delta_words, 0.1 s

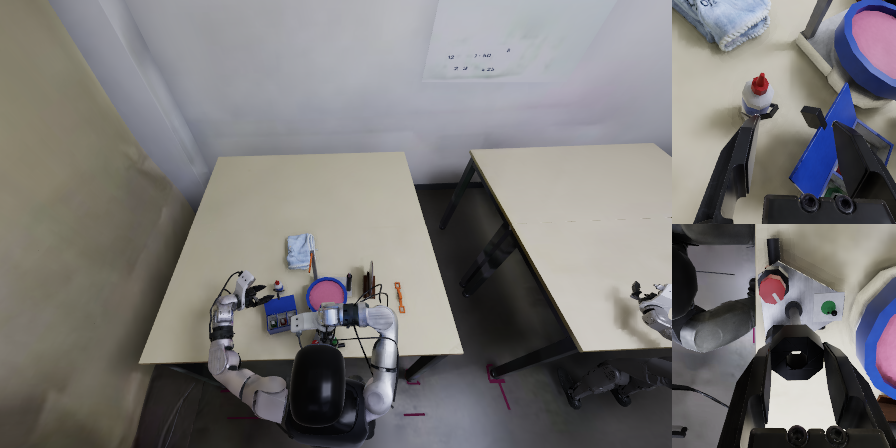R -54 936 270, -13 99 -2, -11 1 99, 34. L -273 950 422, 66 56 50, 68 -16 -71, 53. Camera 1072, -1 79 62, 100 2 0

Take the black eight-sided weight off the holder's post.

R right 9 up 1 away 6 cw 2 tipright 1 close 34 L right 0 tipaway 0 open 1
